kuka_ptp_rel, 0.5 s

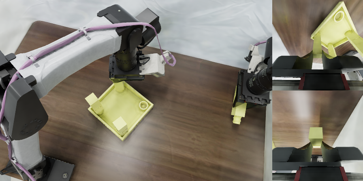R joints -1 112 90 -61 0 -5, 361 -287 79, 11 1 -99, 7 -100 0, 30. L joints -30 117 103 -76 0 45, 332 118 113, 1 -1 -100, -96 -27 -1, 30. Camera 83 -15 683, 36 10 -93, 27 -96 0

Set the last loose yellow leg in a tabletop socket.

R: PTP_REL {A1 3.94, A2 -9.81, A3 -11.26, A4 10.39, A5 -2.10, A6 -3.74}
R: GRIP(0.0)
L: PTP_REL {A1 -0.40, A2 -4.24, A3 -6.04, A4 1.55, A5 0.27, A6 31.94}
L: GRIP(0.0)
